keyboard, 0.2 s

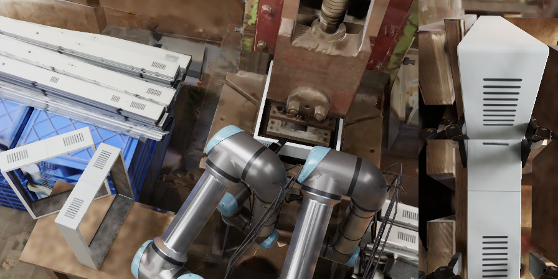R 383 1557 914, 25 -4 97, -1 -100 -4, 87. L 257 1558 963, 67 -2 74, -1 -100 -1, 72. Camera 1784, 0 84 54, 100 0 0

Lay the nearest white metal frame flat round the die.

R> a3 r22 s14 k3 j1 L> x18
